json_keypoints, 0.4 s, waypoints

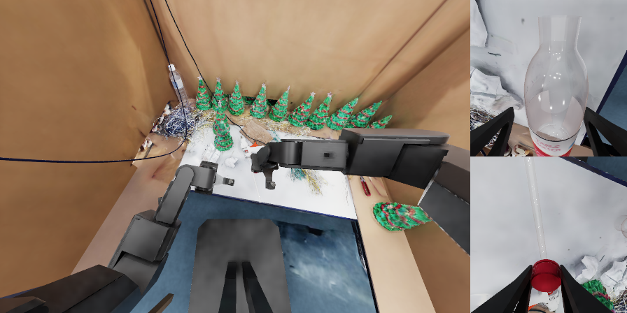R 451 -65 69, 7 24 -97, -12 97 23, 32. L 424 147 44, 35 16 -92, -93 18 -32, 79. Base. Camera 217 27 592, 50 0 -87, 0 -100 0
{"right": {"points": [443.4, -94.4, 185.5, 454.5, -90.4, 63.3, 448.5, -40.5, 75.3]}, "left": {"points": [382.0, 128.1, 154.8, 378.6, 156.5, 28.2, 470.3, 138.2, 60.2]}, "base": [0.0, 0.0, 0.000]}

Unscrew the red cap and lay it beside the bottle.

{"right": {"points": [445.8, -51.4, 162.4, 458.2, -43.6, 41.1, 453.2, 0.6, 52.1]}, "left": {"points": [366.6, 149.5, 189.8, 364.2, 152.8, 59.8, 456.6, 140.7, 96.4]}, "base": [-0.1, -0.3, 0.000]}
